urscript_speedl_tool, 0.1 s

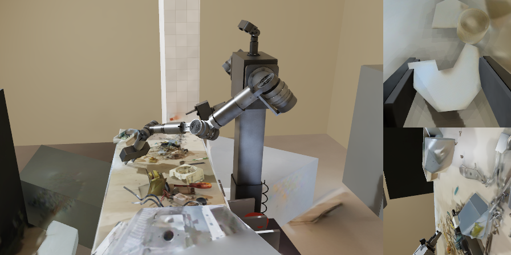R -11 769 2271, -93 37 -9, 36 93 4, 80. L -356 879 1839, -39 77 51, 79 0 62, 38. Camera 896, 0 34 94, 100 0 0

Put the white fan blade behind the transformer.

speedl(in_tool([0.000, 0.000, 0.000, 0.00, 0.00, 0.00]), a=5) # right
rq_move(0) # right
speedl(in_tool([0.000, 0.000, 0.000, 0.00, 0.00, 0.00]), a=5) # left
rq_move(143) # left
